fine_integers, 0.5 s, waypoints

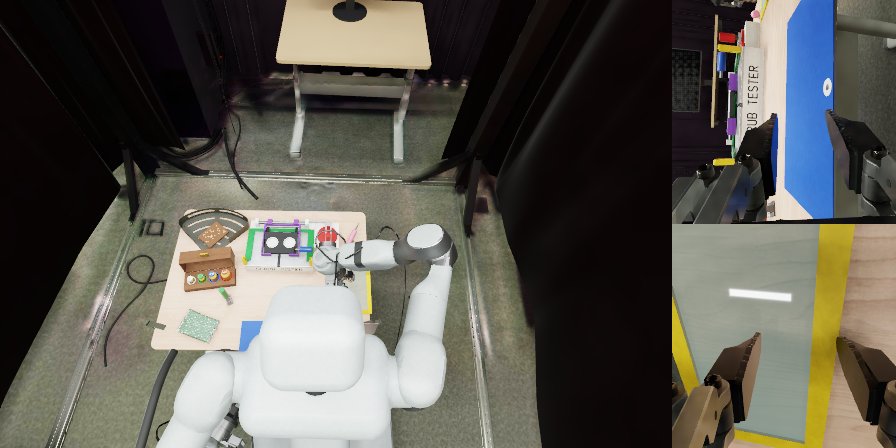R 427 -74 17, 18 -20 -96, -2 98 -20, 49. L 94 216 40, 90 -37 -24, -29 -10 -95, 29. Camera -104 -27 1366, 51 0 -86, 3 -100 2
42715,-7353,1682,-523,29506,-3014,4934,9368,21616,3973,-13475,16121,-14569,2949

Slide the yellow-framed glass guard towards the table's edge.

42816,-9273,3371,-559,29504,-3066,5018,9242,22254,2865,-11181,14860,-14544,3042
